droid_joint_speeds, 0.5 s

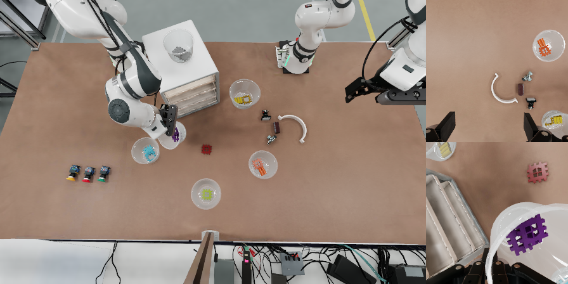R joints 14 18 16 -106 16 111 -57, 465 -181 211, -33 20 -92, 92 -15 -36, 8. L joints 1 -6 -7 -96 2 90 -4, 519 492 485, 0 3 -100, -1 -100 -3, 89. Camera 844 38 1050, -31 -2 -95, -1 100 -2

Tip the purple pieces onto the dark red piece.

[-0.01, 0.36, 0.12, 0.28, 0.31, -0.05, -0.22, 0.92, 0.00, 0.00, 0.00, 0.00, 0.00, 0.00, 0.00, 0.00]
